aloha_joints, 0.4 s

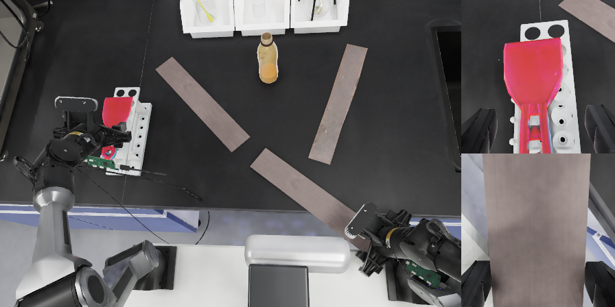R joints 45 56 -7 3 37 -8, 69 -217 2, 10 15 -98, 80 -60 -1, 64. L joints 27 69 -41 -27 30 50, 297 391 168, 67 8 -74, -2 -99 -13, 62. Camera -20 -9 834, 34 14 -93, 4 -99 -14
[0.470, 1.206, -0.712, -0.477, 0.530, 0.870, 0.62, 0.792, 0.974, -0.117, 0.060, 0.640, -0.146, 0.65]

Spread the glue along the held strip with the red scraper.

[0.701, 1.290, -0.680, -0.672, 0.689, 1.183, 0.62, 0.792, 0.975, -0.117, 0.060, 0.640, -0.146, 0.24]
